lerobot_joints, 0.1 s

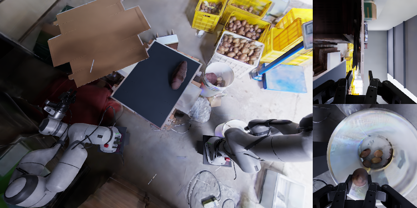R joints -65 19 -4 -163 -3 173 -97, 100 -725 310, -9 15 -98, 50 -85 -17, 37. L joints -5 -62 97 -158 -35 131 40, 299 724 623, 94 -35 3, -3 0 100, 40. Camera 24 10 1466, 26 6 -96, 10 -99 -4
{"right_j1.pos": -64.5, "right_j2.pos": 19.3, "right_j3.pos": -3.9, "right_j4.pos": -163.5, "right_j5.pos": -2.8, "right_j6.pos": 172.6, "right_j7.pos": -96.9, "right_grip.pos": 42, "left_j1.pos": -5.1, "left_j2.pos": -61.8, "left_j3.pos": 97.0, "left_j4.pos": -157.9, "left_j5.pos": -35.0, "left_j6.pos": 130.6, "left_j7.pos": 40.2, "left_grip.pos": 45}

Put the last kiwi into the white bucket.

{"right_j1.pos": -72.5, "right_j2.pos": 28.7, "right_j3.pos": 2.9, "right_j4.pos": -159.4, "right_j5.pos": -2.3, "right_j6.pos": 177.4, "right_j7.pos": -99.2, "right_grip.pos": 42, "left_j1.pos": -5.1, "left_j2.pos": -61.8, "left_j3.pos": 97.0, "left_j4.pos": -157.9, "left_j5.pos": -35.0, "left_j6.pos": 130.6, "left_j7.pos": 40.2, "left_grip.pos": 45}
